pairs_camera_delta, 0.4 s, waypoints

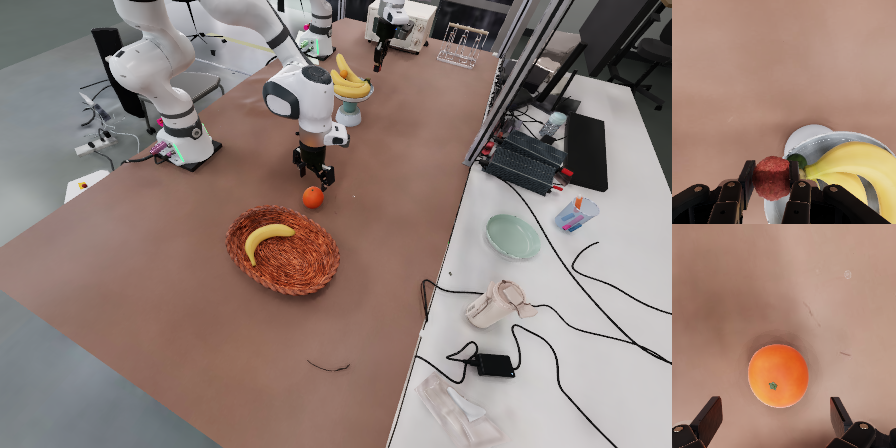R -74 -134 912, -6 58 81, 78 54 -33, 89. L 175 -655 1159, -12 62 78, -39 69 -61, 32. Camera 768, 6 -58 -81

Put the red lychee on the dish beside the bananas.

R: position x=+0 y=+0 z=+0 rotation rx=-0.1 ry=+0.0 rz=+0.0 | L: position x=-105 y=-10 z=-47 rotation rx=+0.0 ry=+20.2 rz=+21.9 grip=+1
